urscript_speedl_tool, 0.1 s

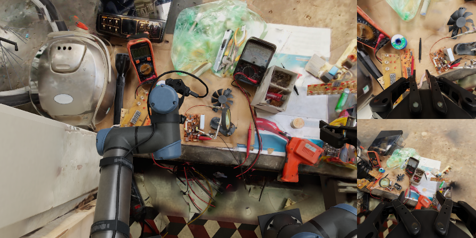R 398 685 93, -7 87 48, 98 -1 17, 88. L -36 1011 157, 1 100 2, 89 0 -46, 30. Camera 1115, 0 99 14, 100 0 0

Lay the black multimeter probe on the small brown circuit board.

speedl(in_tool([0.000, 0.000, 0.000, 0.00, 0.00, 0.00]), a=5) # right
rq_move(2) # right
speedl(in_tool([0.009, 0.001, 0.022, -0.03, -0.03, 0.04]), a=5) # left
rq_move(167) # left
